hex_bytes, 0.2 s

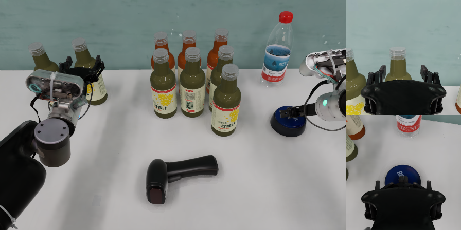R 279 529 489, -10 77 63, 99 0 15, 0. L -241 425 583, 1 0 100, 100 0 -1, 66. Camera 588, -3 73 68, 100 4 0

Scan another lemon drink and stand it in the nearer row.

800800800800800800FFF7FE7C286A81481780A015
